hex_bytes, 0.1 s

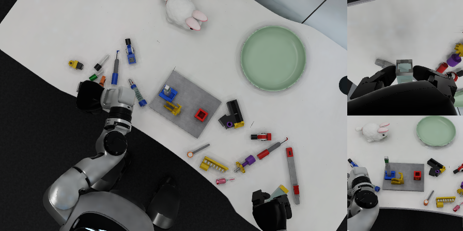R 280 1314 -146, 36 87 34, -69 0 72, 23, tips -10 59 134, -11 91 131, -47 33 64. L -235 1383 161, 2 100 -1, -92 2 40, 18, tips 4 69 123, 7 94 130, 44 39 55. Camera 1392, 0 100 7, 100 0 0

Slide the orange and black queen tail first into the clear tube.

800800800800800800FFF8008008008008008008008008007FE8907917BC7DA7B3FFF800800800800800800800800800
